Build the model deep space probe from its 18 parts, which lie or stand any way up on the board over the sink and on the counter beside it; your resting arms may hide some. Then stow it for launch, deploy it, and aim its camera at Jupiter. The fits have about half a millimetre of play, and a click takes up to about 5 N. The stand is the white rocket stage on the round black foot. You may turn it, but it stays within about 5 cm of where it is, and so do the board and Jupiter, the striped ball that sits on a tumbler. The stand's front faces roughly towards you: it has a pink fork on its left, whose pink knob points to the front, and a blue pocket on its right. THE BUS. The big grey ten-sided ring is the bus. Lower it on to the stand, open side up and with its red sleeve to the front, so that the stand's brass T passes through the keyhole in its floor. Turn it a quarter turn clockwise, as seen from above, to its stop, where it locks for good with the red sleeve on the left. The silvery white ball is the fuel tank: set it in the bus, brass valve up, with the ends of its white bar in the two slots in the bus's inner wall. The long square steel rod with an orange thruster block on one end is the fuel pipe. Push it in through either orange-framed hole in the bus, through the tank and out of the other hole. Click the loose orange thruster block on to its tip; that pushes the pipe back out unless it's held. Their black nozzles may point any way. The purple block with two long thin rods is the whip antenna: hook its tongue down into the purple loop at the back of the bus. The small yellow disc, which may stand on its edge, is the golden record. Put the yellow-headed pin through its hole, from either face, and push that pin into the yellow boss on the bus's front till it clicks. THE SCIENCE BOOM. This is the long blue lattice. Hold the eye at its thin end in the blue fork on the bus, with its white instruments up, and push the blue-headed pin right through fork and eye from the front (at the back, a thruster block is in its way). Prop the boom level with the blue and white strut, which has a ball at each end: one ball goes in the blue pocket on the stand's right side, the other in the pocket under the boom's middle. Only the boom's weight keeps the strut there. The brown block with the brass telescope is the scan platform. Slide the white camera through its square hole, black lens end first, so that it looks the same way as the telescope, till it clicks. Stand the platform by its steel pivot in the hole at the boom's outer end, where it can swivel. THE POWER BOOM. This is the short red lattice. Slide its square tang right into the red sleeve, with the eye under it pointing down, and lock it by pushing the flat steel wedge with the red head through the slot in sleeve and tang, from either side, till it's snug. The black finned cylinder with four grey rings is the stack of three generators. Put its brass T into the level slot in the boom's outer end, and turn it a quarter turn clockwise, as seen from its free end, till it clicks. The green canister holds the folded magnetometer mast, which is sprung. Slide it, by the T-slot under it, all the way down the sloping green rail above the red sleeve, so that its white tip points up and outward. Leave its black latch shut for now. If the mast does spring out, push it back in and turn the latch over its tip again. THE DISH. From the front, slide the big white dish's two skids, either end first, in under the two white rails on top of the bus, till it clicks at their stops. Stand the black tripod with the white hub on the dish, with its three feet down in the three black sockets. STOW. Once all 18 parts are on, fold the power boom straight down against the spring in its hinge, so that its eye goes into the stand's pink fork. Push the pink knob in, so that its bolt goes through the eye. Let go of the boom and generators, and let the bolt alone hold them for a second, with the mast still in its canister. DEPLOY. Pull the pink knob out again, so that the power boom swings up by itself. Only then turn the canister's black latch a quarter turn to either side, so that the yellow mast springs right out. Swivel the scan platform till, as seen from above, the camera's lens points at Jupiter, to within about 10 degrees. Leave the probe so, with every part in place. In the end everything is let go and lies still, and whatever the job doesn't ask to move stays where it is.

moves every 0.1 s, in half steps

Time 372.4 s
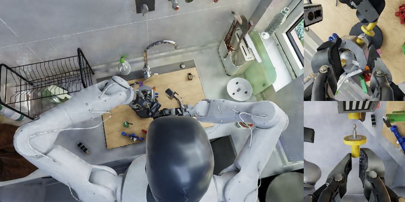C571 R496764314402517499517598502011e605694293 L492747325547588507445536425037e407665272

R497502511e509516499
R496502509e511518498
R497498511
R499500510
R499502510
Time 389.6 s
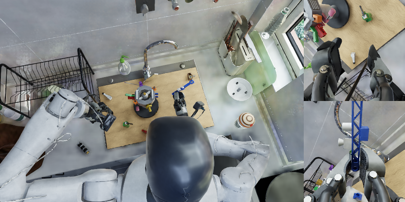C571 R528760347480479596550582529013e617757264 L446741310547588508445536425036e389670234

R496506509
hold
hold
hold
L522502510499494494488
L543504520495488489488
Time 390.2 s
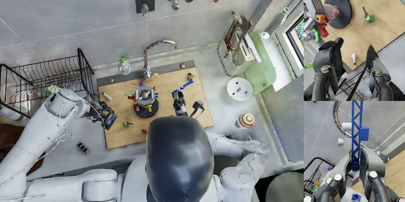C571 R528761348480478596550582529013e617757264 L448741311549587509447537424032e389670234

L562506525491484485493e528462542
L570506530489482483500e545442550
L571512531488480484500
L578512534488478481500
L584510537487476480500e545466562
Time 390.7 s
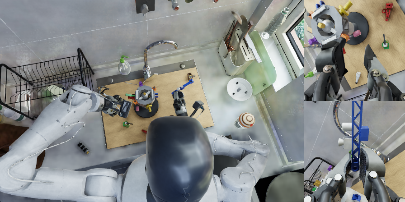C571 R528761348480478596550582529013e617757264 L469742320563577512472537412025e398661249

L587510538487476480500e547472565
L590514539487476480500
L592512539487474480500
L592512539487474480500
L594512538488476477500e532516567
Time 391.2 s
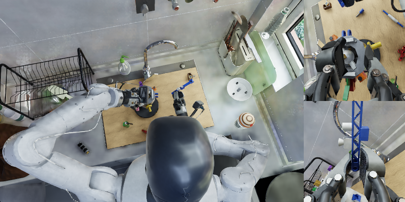C571 R528761348480478596550582529013e617757264 L493744331574564522502531405025e410657265

L594512538488476477500e529524569
L597512539486476478500
L597510539486476478500
L596512537488476477500
L593510537488476477500e534544563
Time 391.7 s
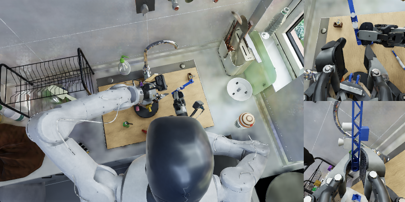C571 R528761348480478595550582529013e617757264 L518746342579550535530517406025e420663281

L592510535486478478500e535550561
L577508530488482481500
L564508524493484485500
L536504513496490490500
L512502500
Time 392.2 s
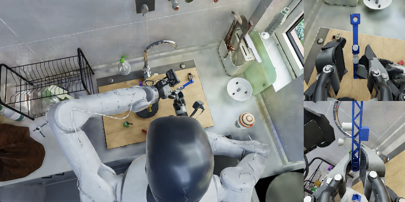C571 R528761348480478595550582529013e617757264 L533748347580543542544506410025e428671291

L499498503
L499498503
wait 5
L515506509499500503500
L533516515
L540520515499502503500
L537522515
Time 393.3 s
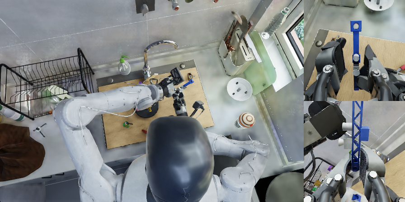C571 R528761348480478595550582529013e617757264 L538750350580544542544506410025e432673294

L528516511
L520514506
L516510507
L516510507
L509508504
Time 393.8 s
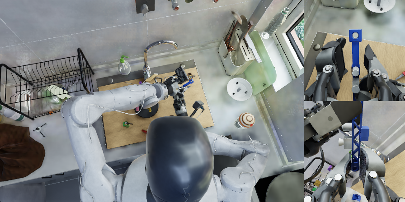C571 R528761348480478595550582529013e617757264 L543753352580544542544506410025e437676297

L503504501
hold
hold
L500500500498500501475
L500500500498500501475
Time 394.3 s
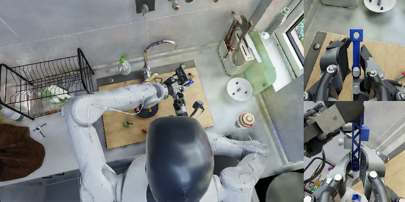C571 R528761348480478595550582529013e617757264 L543753353579544542544506410011e437676297

L502500499500502500488
L502500499500502500491
L501500497500502500492
L501500497500500500492
hold
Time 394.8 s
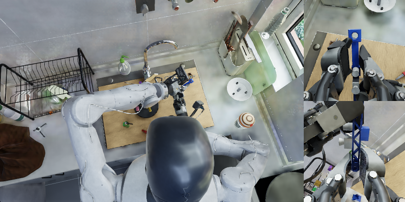C571 R528761348480478595550582529012e617757264 L543753353579544542544506410010e438676297

hold
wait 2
R500500500502500499514
R500500500502500499510
R500500500499500498507
hold
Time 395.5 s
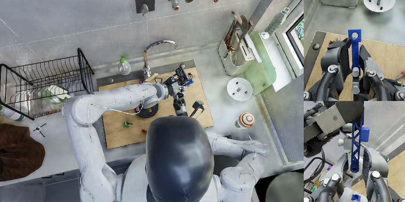C571 R528761348480478595550581529022e617757264 L544753352579544542544506410010e438676297

hold
hold
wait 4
R505506478
R510510456
R513518441
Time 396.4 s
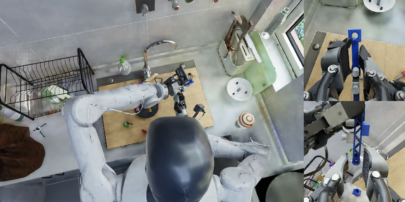C571 R529761343480478595550581530022e618757262 L544753352579544541544506410010e438676297

R515518437
R508514460
R503508486
hold
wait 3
R499500498501500502505 L484488489503500501492
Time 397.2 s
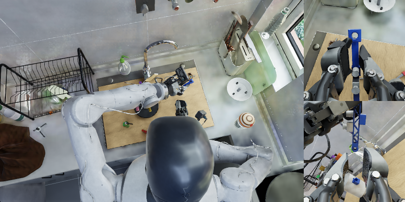C571 R531763336479478595550581529022e621756259 L543753352579544542544506410010e436675296

R499500498501500502505 L468474475504500500492
R503510501495492491500 L448460462506500499492
R506518501489486483500 L437450452508500498492
R515522505483482473500 L425450447511500498492
R515526505478478469500 L417454445509500499492e398488434
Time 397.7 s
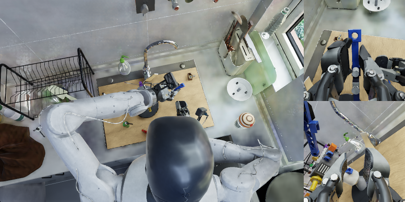C571 R531768336466492594558577528026e627749257 L528742341580540544544512411010e421668286

R520524506479478466500 L407472449506500499492e391508431
R522526505479476466500 L402486455
R523524507479476466500 L399506461
R524524509479478466500 L398514469
R522522510480478468500 L401520469
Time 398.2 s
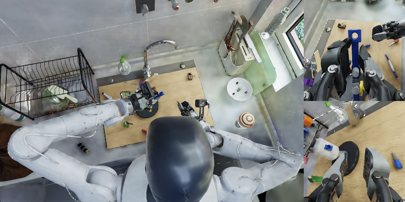C571 R534777336447525581573562528026e637734254 L503741331581538545543514411010e397674266

R521520511483478468500 L404522470e416570406
R519516512484480470500 L409520474e420590401
R519516512485480472500 L414516478
R517514513485480472500 L420516481
R517516513483482473500 L424516483
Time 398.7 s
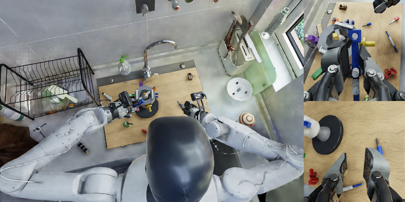C571 R539784335443554563582547534026e638727255 L481747324581539544543513411010e380696241

R516516514483480473500e491498524 L424524488501498494492e515744383
R515520512481476469500e486500534 L398548490e524756372
R515522512480476468500 L391568494496498500492e528774377
R513520513480474468500 L384588499492498498492e529770388
R510522513480474468500 L384606503490498499492e530758404
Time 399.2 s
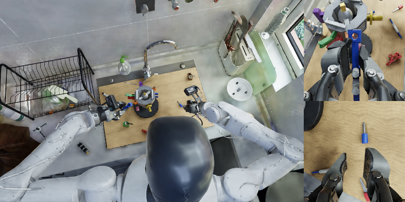C571 R544792336452580537584530545026e634726265 L464756323580540544544512411010e380698233

R510522513480476468500 L388614505488500500492e529742421
R506518510484480474500 L410598506488498500492e527718434
R505514509487482480500 L441566508493498500492e524694436
R503508505493490488500 L478530502e525688430
R499500506 L493514500e524682421
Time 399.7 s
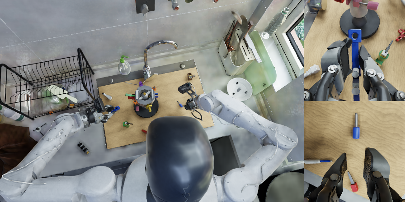C571 R546796337463591521582521554026e627724276 L449773325580542542544506410010e379704234

Le525680419
Le525680419
Le527680418
R491524508
R481548514497502499500
R477556509
R478550506
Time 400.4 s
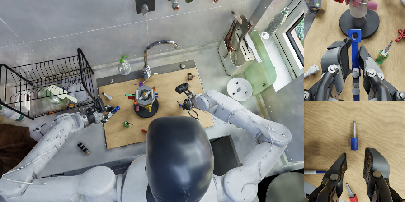C571 R543803340464591520583521552026e624727279 L449773324580542542544506410010e379704234

R483536503
R488524500
R494512501
R498504501
hold
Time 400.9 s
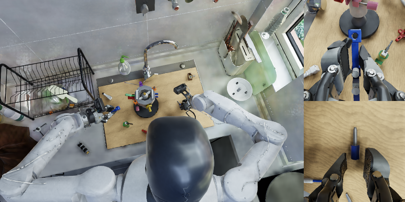C571 R541807340464591520582521552026e622729281 L449773324580542542544506410010e379704234

hold
R500502500501500502474
R500502500501500502474
R499502498500500500486
R499500498500500500488
